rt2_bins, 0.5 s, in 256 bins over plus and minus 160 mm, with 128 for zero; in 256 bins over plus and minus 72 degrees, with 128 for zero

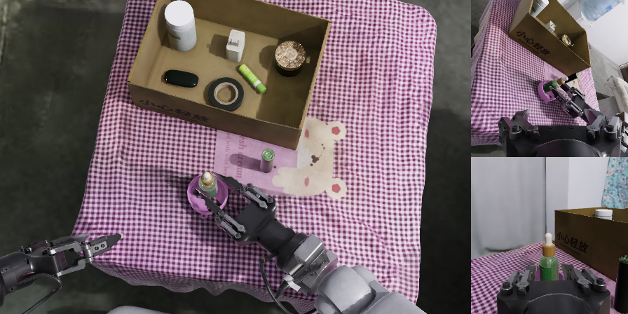R 420 65 42, 49 85 -19, 87 -50 0, 39. L 280 191 163, 58 -58 -58, 0 -71 71, 87. Camera 125 -39 1172, 30 6 -95, 20 -98 0

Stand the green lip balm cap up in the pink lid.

0 119 111 133 128 128 128 140 128 128 128 128 128 128 0
